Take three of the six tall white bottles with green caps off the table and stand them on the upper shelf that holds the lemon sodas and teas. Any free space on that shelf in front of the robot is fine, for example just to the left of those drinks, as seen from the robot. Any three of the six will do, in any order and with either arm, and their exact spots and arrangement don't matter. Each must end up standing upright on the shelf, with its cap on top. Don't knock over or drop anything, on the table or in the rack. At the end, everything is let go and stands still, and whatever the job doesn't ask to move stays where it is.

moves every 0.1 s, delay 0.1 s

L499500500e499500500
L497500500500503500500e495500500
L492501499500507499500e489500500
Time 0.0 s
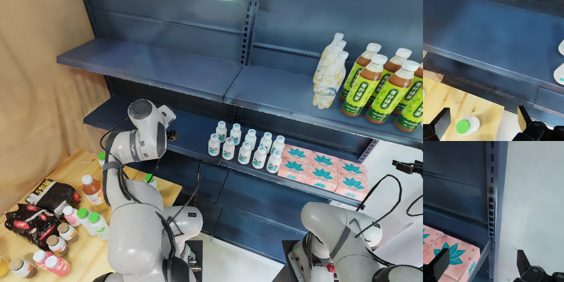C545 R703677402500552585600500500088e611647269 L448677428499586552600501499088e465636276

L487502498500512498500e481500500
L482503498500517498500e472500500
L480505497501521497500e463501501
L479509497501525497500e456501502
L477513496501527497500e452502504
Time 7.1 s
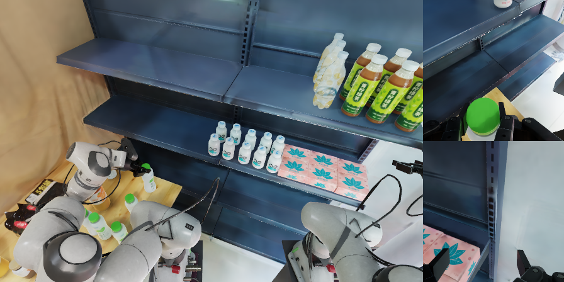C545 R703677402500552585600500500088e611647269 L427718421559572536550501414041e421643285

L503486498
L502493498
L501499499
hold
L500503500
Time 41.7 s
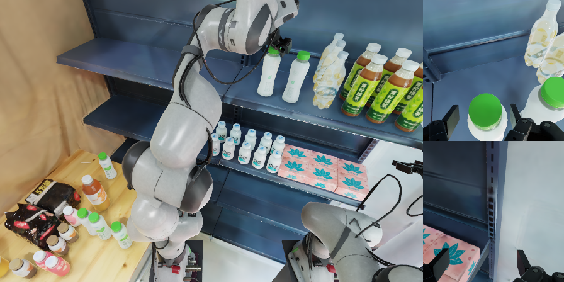C545 R703677402500552585600500500088e611647269 L557585450543570557579501439070e475608330

L494488492
L486479481
L480473472
L476469465
L476468460
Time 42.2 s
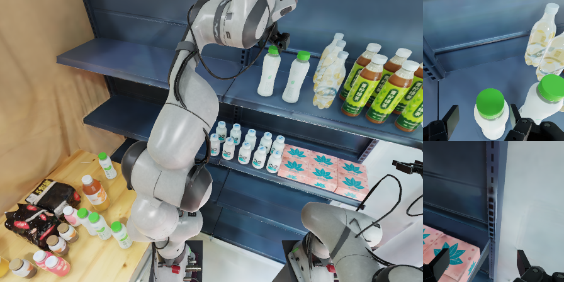C545 R703677402500552585600500500088e611647269 L552580446542571557580501440070e474608329

L482474464
L488481471
L496491482
L501497490499502498500
L504501495499503498500
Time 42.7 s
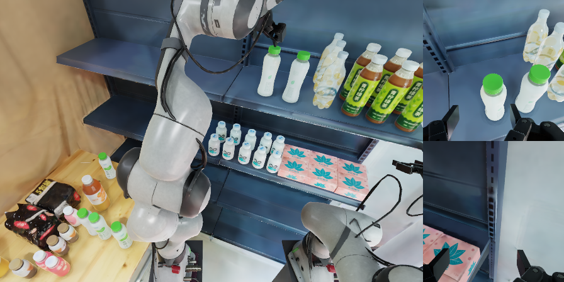C545 R703677402500552585600500500088e611647269 L544571436540571558581502442070e473609326

L505502496499503498500
L505502496499503498500
L505502496499503499500
L504502496
L502502498
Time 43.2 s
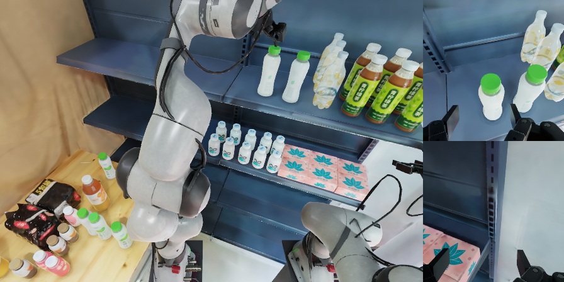C545 R703677402500552585600500500088e611647269 L545571435542571557580500440070e473609326

L501502499
hold
hold
hold
hold
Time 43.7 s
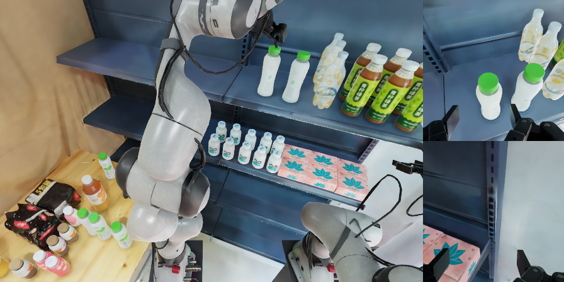C545 R703677402500552585600500500088e611647269 L546571435543571556579500439070e473609325

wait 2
L496500501e500500497
L485501505501498502500e499501495
L467503511502497505500e497501493
L445505516503495508500e494501489
L421509519504493511500e491502485
L398513519504491515500e489503480
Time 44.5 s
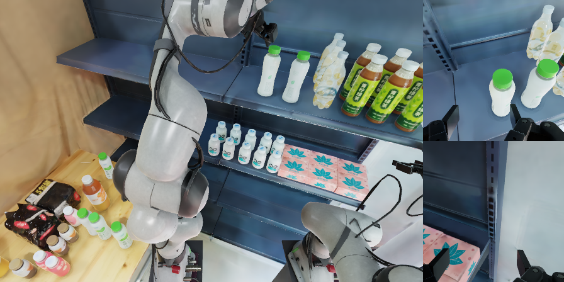C545 R703677402500552585600500500088e611647269 L533572440538571559581505441070e471609324

L379517514502491517500e487504476
L363522506500491518500e485505472
L349529495498492518500e482507468
L392524491498494514500e487506474
L387530481497495513500e485508471
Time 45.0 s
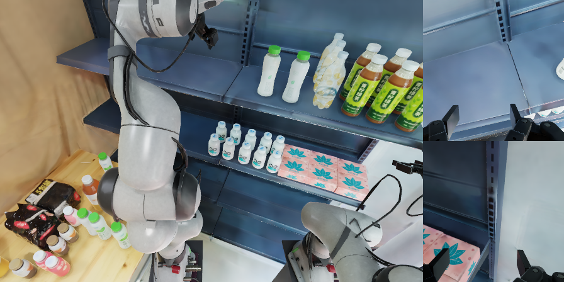C545 R703677402500552585600500500088e611647269 L482578444517576562584521450070e466610316

L376540469494496513500e484511467
L404534473495498511500e487509474
L389544461493499509500e484512470
L379558448491501509500e481515466
L409547457492501507500e485513473
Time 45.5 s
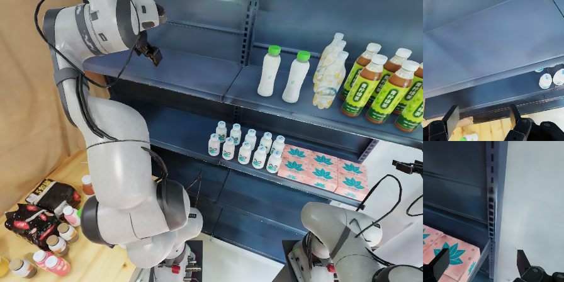C545 R703677402500552585600500500088e611647269 L438592433506582557583527451070e460613307

L402561445491503505500e481516468
L401576433489506503500e479521464
L427561447491505503500e483517472
L426576436491508500500e481522467
L431591427490512498500e479527464
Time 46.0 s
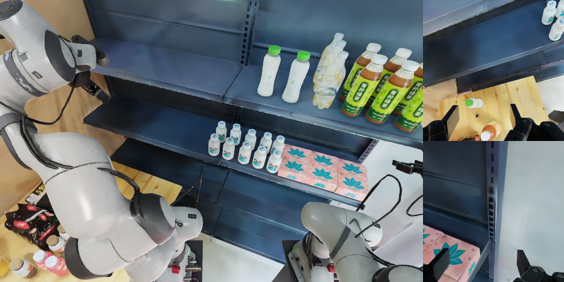C545 R703677402500552585600500500088e611647269 L400618412509588546580521444070e454619297

L451570443492510499500e484521472
L455584437493513495500e481527468
L464595433494517493500e479532466
L471614425494521490500e478538463
L483583445497516492500e483531470
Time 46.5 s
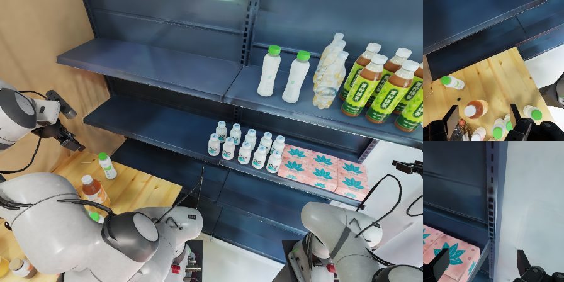C545 R703677402500552585600500500088e611647269 L382652388523591534571508430070e448626288

L496584449500518491500e483535469
L506584451501521490500e484538469
L514594448501524489500e484541470
L522595451504524487500e483544470
L529586458506524486500e485545471
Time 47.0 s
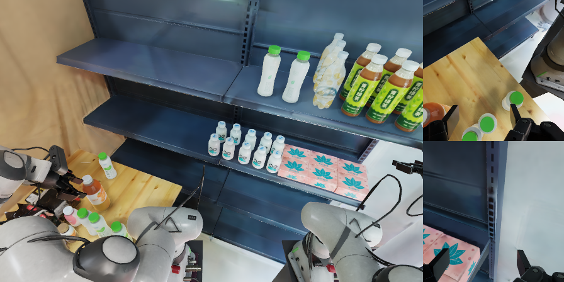C545 R703677402500552585600500500088e611647269 L384695366550584521546495411070e442638277

L532573466508522487500e487543474
L530558473508519490500e490539478
L524544478507515493500e493533482
L516531482505512496500e495527486
L505518485503507499500e497519491
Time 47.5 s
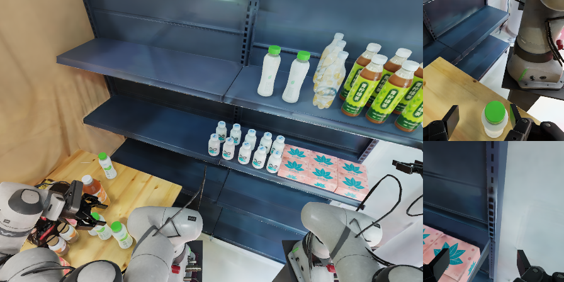C545 R703677402500552585600500500088e611647269 L400720358570570515521499402070e438649271

L495507487501503501500e498512494
L488500489499501503500
L485498489497500504500
L484498489497499505500
L483498489496499505500
